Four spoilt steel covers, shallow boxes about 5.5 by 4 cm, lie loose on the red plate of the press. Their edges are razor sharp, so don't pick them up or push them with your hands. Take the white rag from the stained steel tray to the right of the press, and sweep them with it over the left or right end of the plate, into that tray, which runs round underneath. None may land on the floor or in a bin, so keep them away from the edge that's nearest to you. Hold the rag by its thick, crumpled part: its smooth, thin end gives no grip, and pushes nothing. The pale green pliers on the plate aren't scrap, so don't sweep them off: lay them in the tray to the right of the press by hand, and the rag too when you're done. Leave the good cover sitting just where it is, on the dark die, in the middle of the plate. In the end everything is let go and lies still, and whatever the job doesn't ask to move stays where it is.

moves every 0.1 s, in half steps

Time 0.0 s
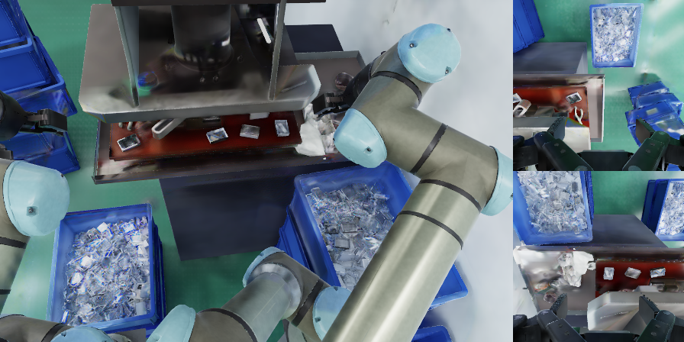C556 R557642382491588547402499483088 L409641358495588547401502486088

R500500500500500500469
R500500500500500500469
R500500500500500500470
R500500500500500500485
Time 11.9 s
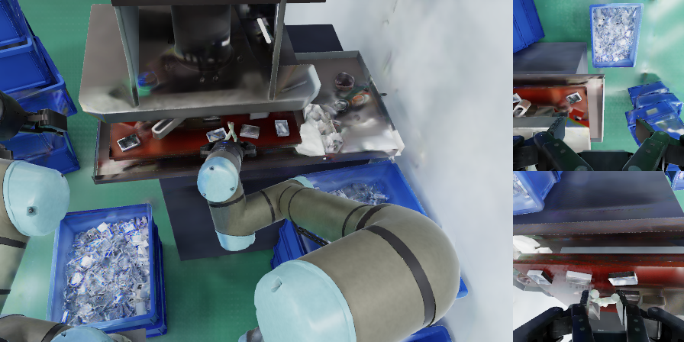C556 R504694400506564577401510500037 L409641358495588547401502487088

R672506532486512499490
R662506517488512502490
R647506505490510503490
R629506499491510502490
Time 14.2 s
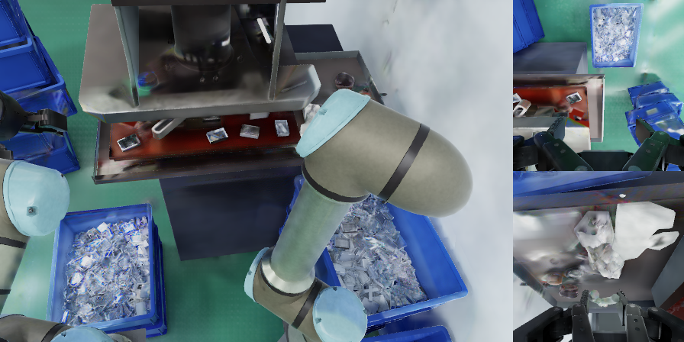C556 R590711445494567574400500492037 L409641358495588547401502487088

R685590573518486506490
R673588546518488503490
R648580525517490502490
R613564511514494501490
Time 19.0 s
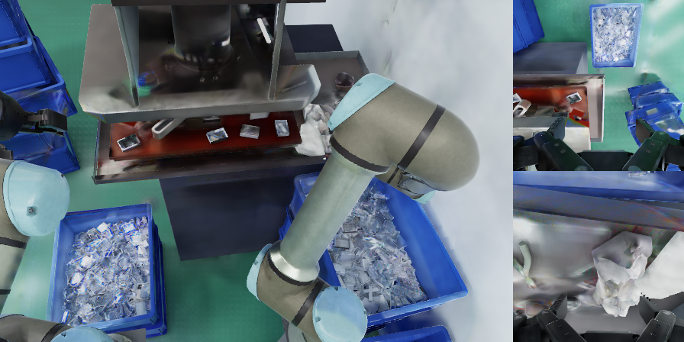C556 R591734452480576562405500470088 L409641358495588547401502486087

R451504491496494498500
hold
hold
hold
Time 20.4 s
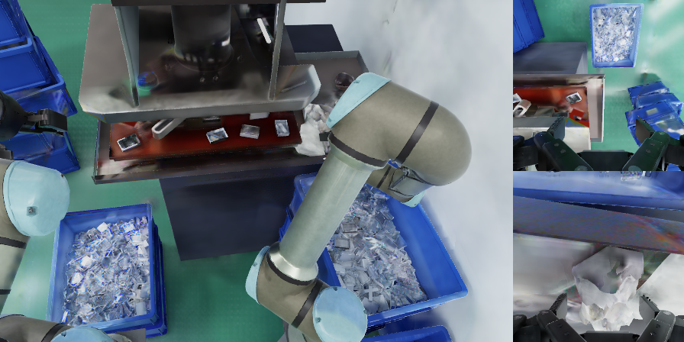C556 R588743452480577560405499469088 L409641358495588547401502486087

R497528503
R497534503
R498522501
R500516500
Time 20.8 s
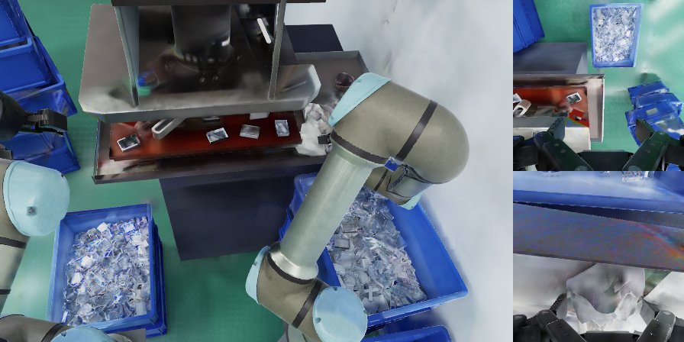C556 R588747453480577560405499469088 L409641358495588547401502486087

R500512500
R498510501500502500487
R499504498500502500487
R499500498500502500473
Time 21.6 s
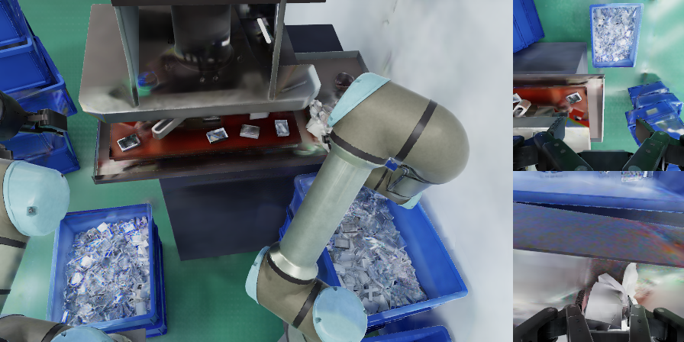C556 R588746452480577561405500470047 L409641358495588547401502486087

R499500498500500500460
R500500500500500500460
R499502498500500500470
R500500500500500500471
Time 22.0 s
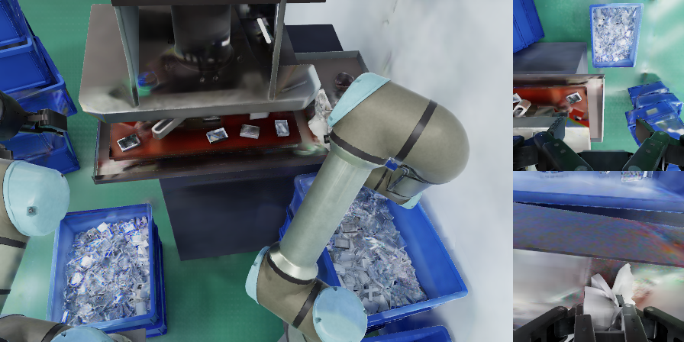C556 R588746452480577560405500470030 L409641358495588547401502486087

R500500500500500500471
hold
hold
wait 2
R500488500
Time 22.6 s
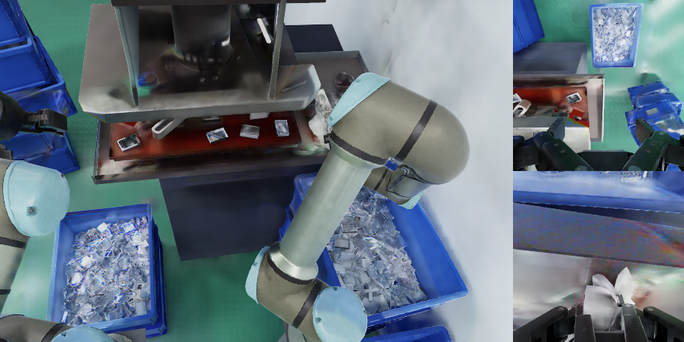C556 R588746452480577560405499470030 L409641358495588547401502486087

R500476500
R500466500
R500476500
R500476500
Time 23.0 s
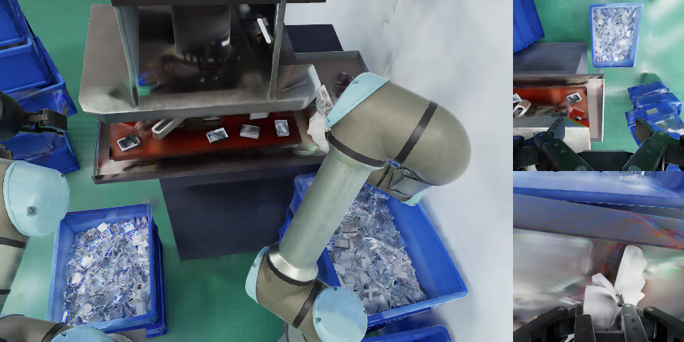C556 R588742452480577560405500470030 L409641358495588547401502486087

R500474500
R500466500
R500466500
R500468500
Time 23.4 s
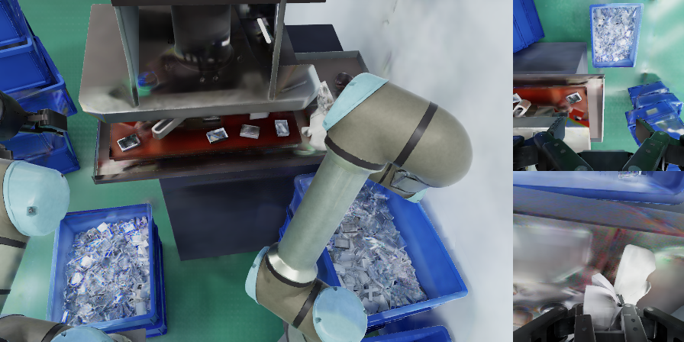C556 R588737452480577560405499470030 L409641358495588547401502486087

R500468500
R500466500
R501464502
R501476502
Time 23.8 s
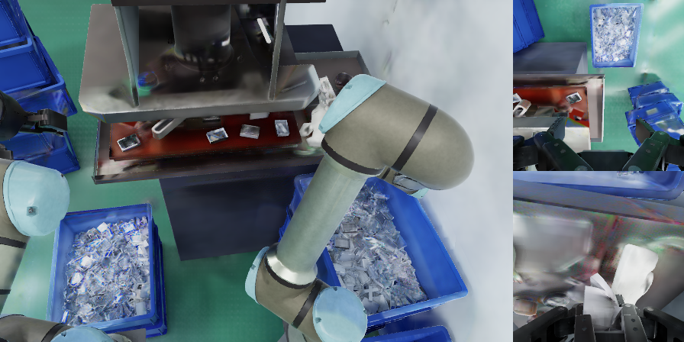C556 R588731452480577560405499470030 L409641358495588547401502486087

R501490502
hold
hold
hold
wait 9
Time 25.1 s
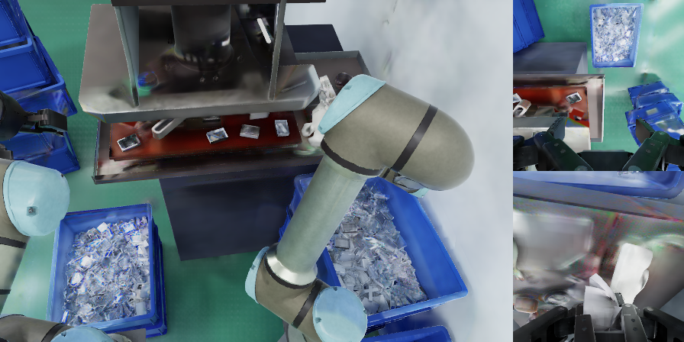C556 R588730452480577560405500470030 L409641358495588547401502486087

hold
hold
hold
hold
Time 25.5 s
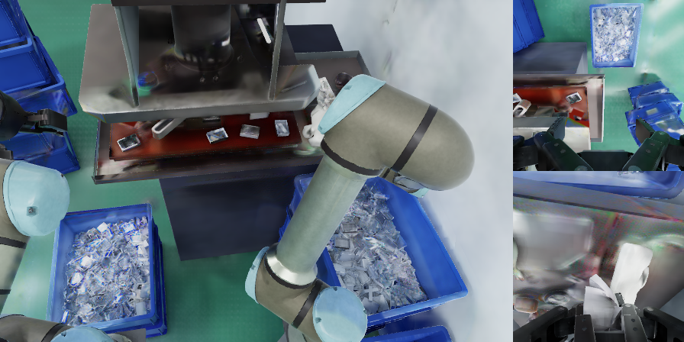C556 R588730452480577560405500470030 L409641358495588547401502486087

hold
hold
hold
hold
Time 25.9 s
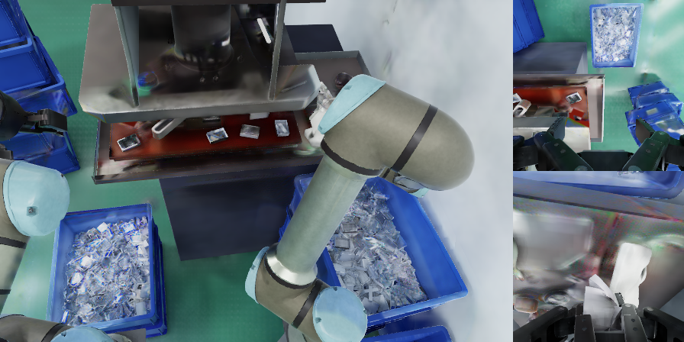C556 R588730452480577560405500470030 L409641358495588547401502486087

hold
hold
hold
hold
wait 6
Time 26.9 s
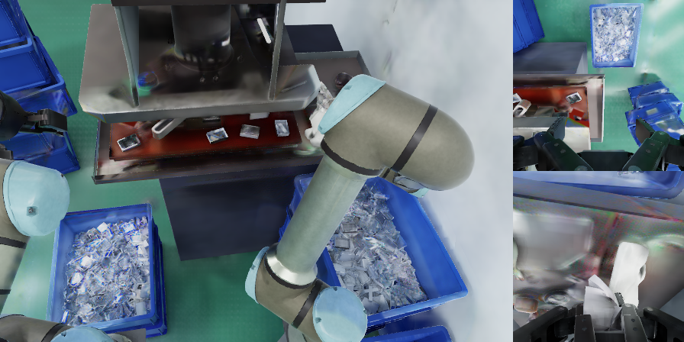C556 R588730452480577560405500470030 L409641358495588547401502486087

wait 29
R497494497
R494480489
R488462479
R480442467497502500490
R472426453
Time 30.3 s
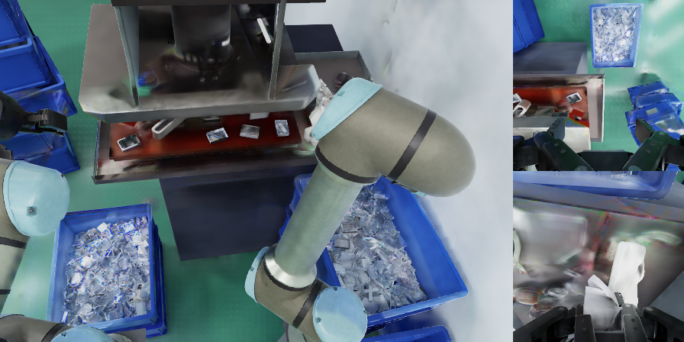C556 R586722448481578560405500470030 L409641358495588547401502486087

R463414440494504499490
R453408427
R445404415494502499490
R438406400494502499490
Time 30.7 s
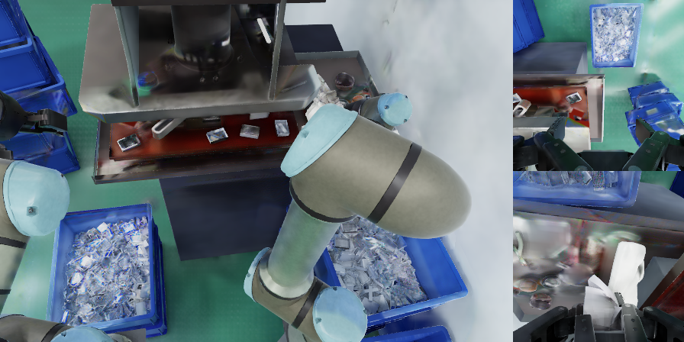C556 R577705435482579558404499472030 L409641358495588547401502486087

R432412387493504498490
R426422377493504498490
R423436369493504498490
R420450363493502498490
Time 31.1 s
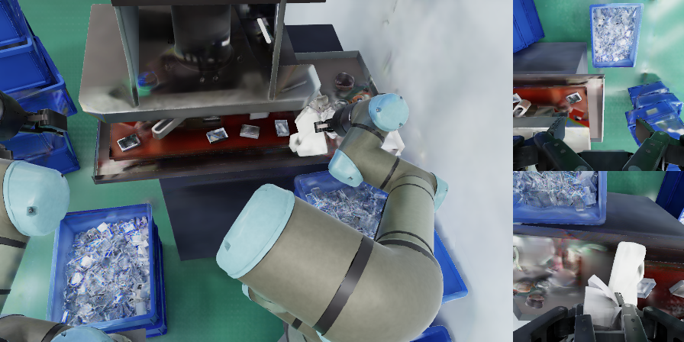C556 R566692415484582555404499474030 L409641358495588547401502486087

R421466360493504498490
R422482362493504498490
R426498367494504499490
R431514373494502499490
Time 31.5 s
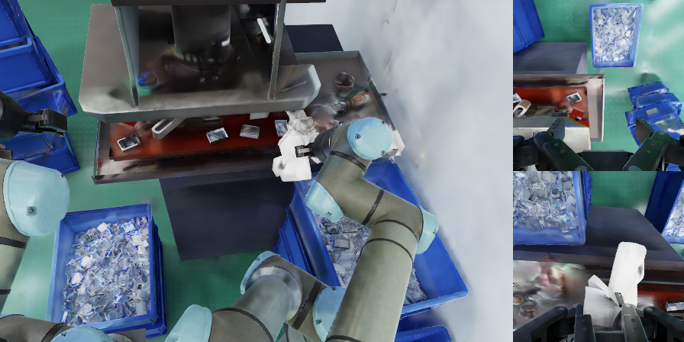C556 R552688390486584553403499476030 L409641358495588547401502486087

R437524381496502498490
R445532393495502497490
R452538405496502498490
R459540419494502499490
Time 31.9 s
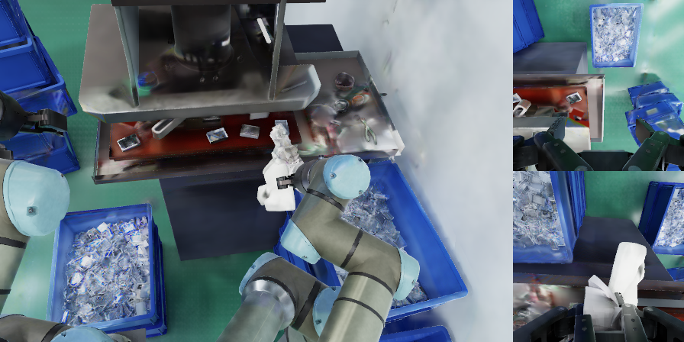C556 R540694368488586550403499477030 L409641358495588547401502486087

R469540435
R476534449496502498490
R482528463
R488518476
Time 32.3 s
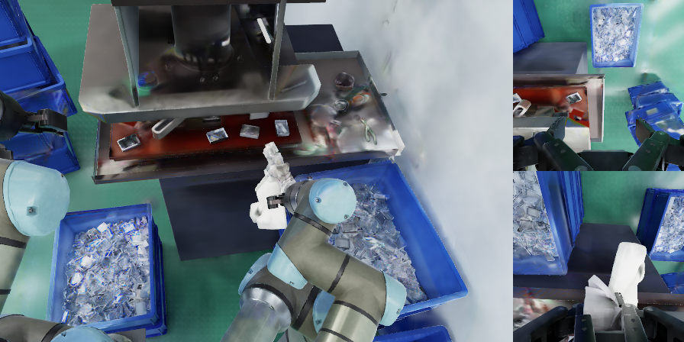C556 R536699360489587549402500478030 L409641358495588547401502486087

R495510488
R500504497
hold
hold
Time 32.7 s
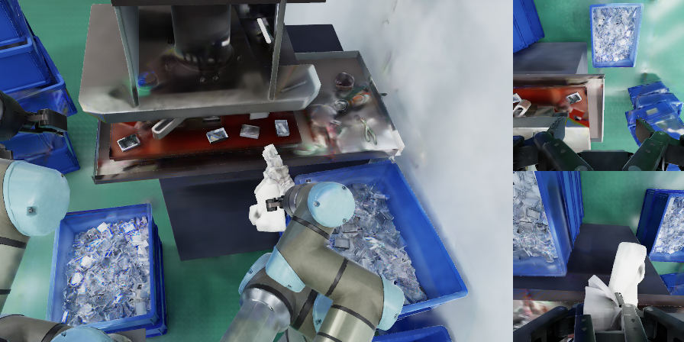C556 R536700359489587549402500478030 L409641358495588547401502486087

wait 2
R497500500
R494494499497500500490
R488486502496500501490
R484476508493500501490
R477470514490502500490
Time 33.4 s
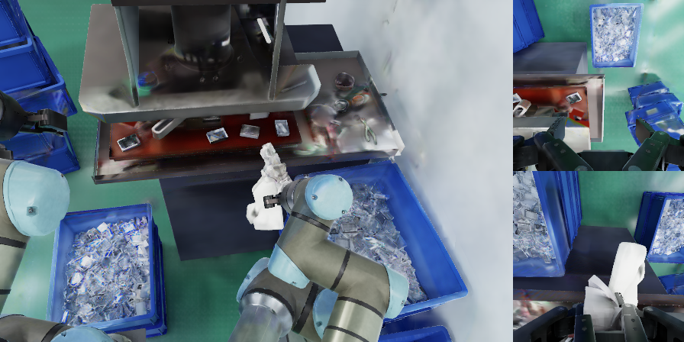C556 R534698359489588547402499478030 L409641358495588547401502486087

R469466523489502499490
R460464530492502499490
R446468542493502498490
R430472550495502497490
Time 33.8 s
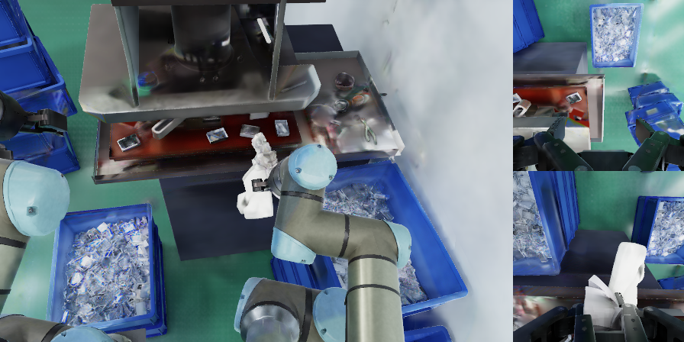C556 R526691366490591541402498480030 L409641358495588547401502486087

R411480558496502495490
R392486561499502496490
R372496559502504496490
R355506550506504498490
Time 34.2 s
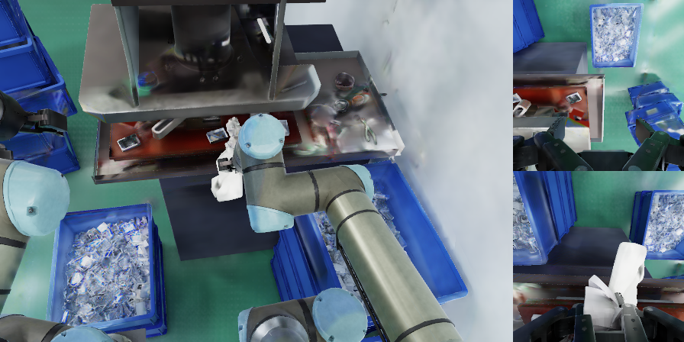C556 R505689376493591541402501481030 L409641358495588547401502486087

R339518537507504499490
R330526521508502501490
R330532505510502502490
R340534489510502502490
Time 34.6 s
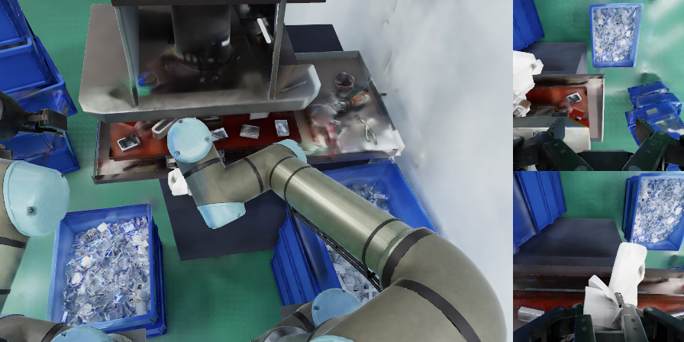C556 R479694380494589545401502483030 L409641358495588547401502486087

R357534481509502505490
R379530476508500504490
R410526476507500505490
R443516482
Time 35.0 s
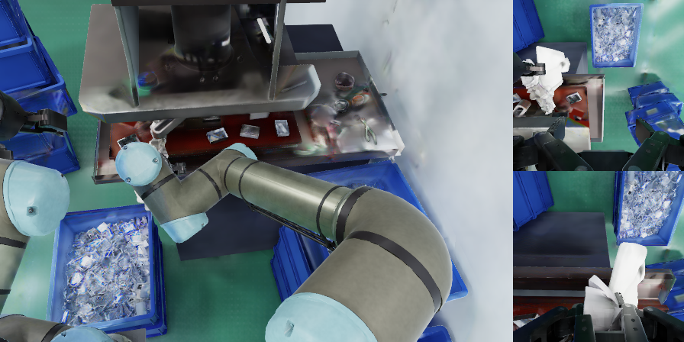C556 R456700376492587549401500483030 L409641358495588547401502486087

R475506492
R493500501
hold
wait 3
R498510504
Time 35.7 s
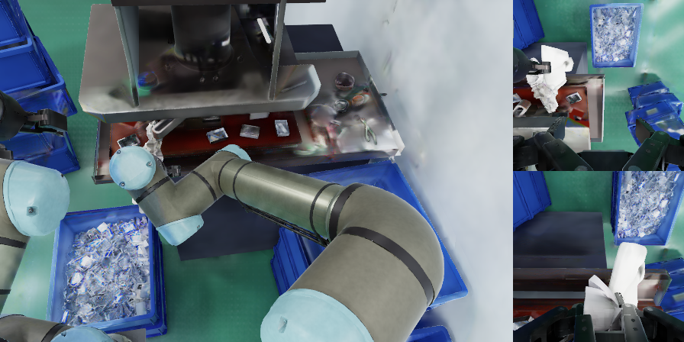C556 R453701375491586550401499484030 L409641358495588547401502486087

R497522505
R496532508
R497524505
R497524505
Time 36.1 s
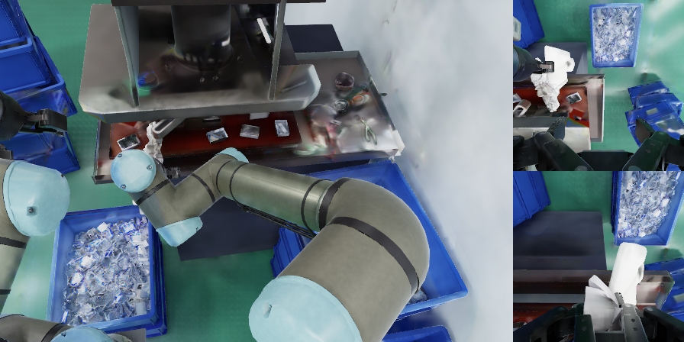C556 R452705376491586550401499484030 L409641358495588547401502486087

R494526505
R492532506
R494524505
R486514499
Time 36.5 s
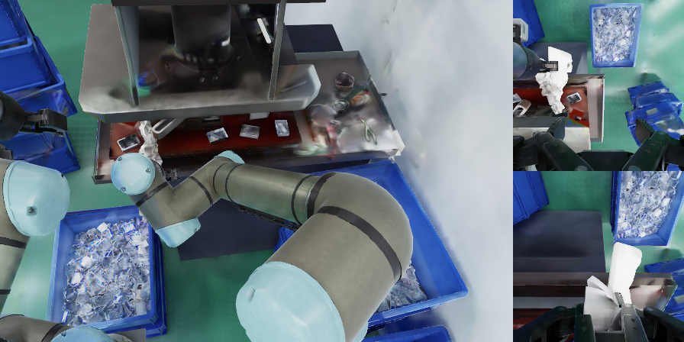C556 R451709378491586550401499484030 L409641358495588547401502486087

R476506496
R466504494
R476504496
R476502496
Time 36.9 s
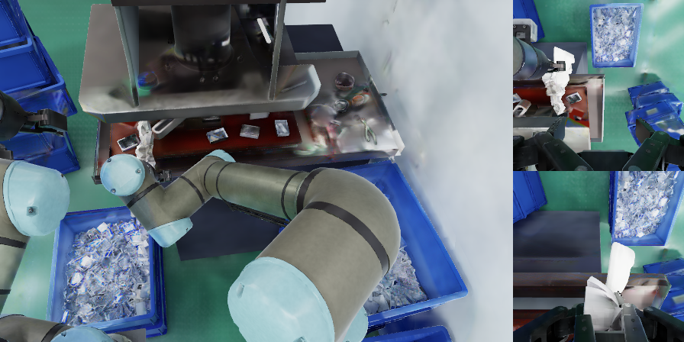C556 R446710377491586550401499484030 L409641358495588547401502486087

R475502498
R466502497
R475502498
R476500502
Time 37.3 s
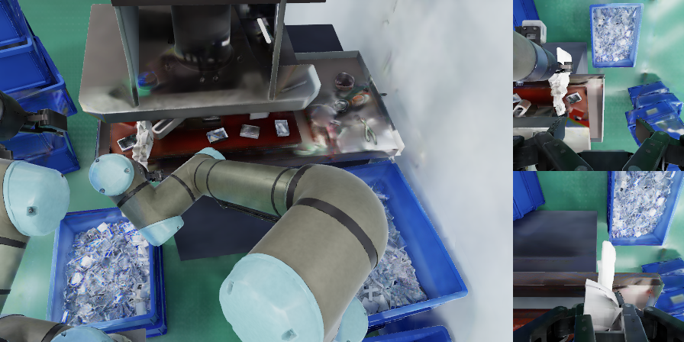C556 R441710377491586550401499484030 L409641358495588547401502486087

R474500503
R468502506
R476502502
R477502504
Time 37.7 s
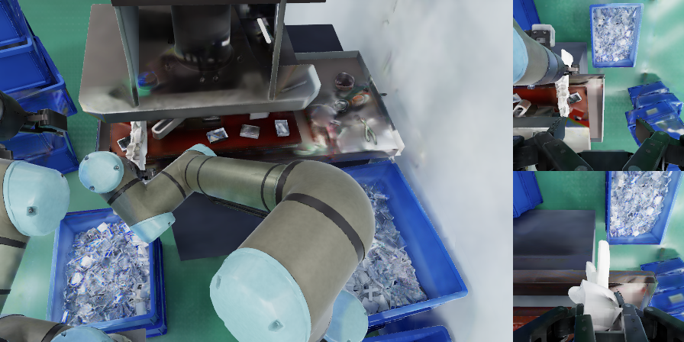C556 R436710378491586550401499484030 L409641358495588547401502486087

R474502503
R467502504502500499490
R474502500
R474502500
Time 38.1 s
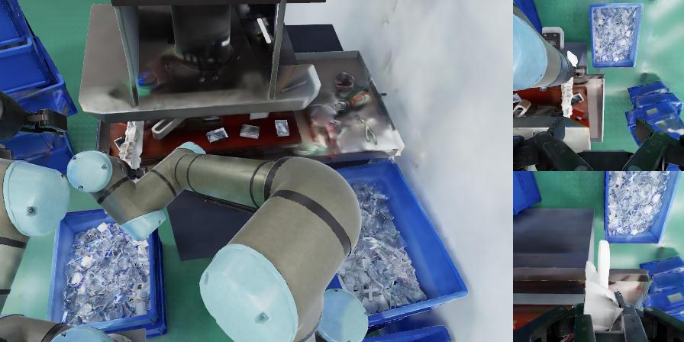C556 R431710379492586551401500484030 L409641358495588547401502486087

R473502499
R466502500503500500490
R476502499
R474502500
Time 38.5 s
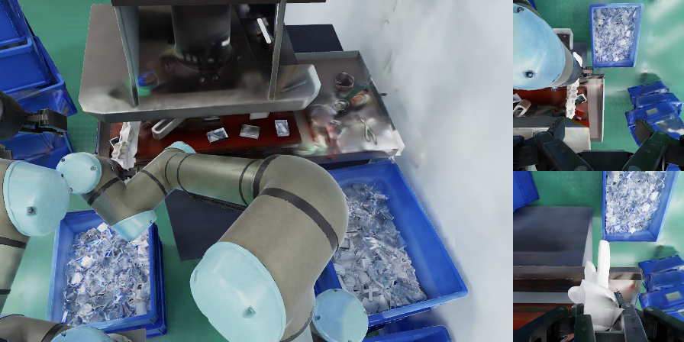C556 R427710379492585552401500484030 L409641358495588547401502486087

R473502499
R466502500
R476502499501500502490
R492494491
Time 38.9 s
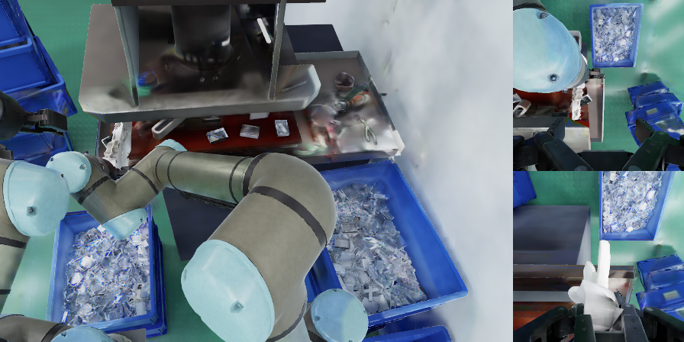C556 R422710380491585552401500484030 L409641358495588547401502486087

R507486481
R514482476
R514480476
R514480476
